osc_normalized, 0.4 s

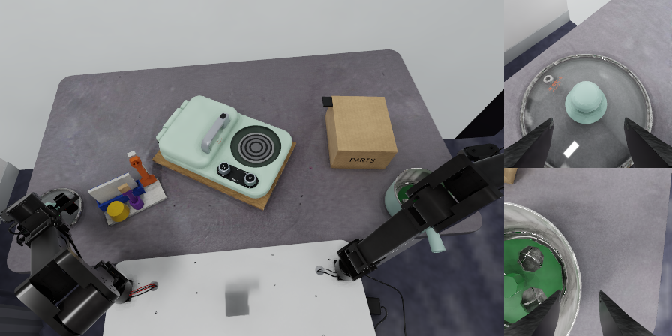R 171 -627 127, 36 1 -93, 8 -100 2, 31. L 218 508 74, 55 52 -66, 68 -73 0, 58. Camera -146 -44 865, 50 -3 -87, -9 -100 -1

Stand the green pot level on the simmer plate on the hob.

[0.003, 0.002, 0.000, 0.000, 0.000, 0.000, 0.31, 0.000, 0.000, 0.000, 0.000, 0.000, 0.000, -0.34]
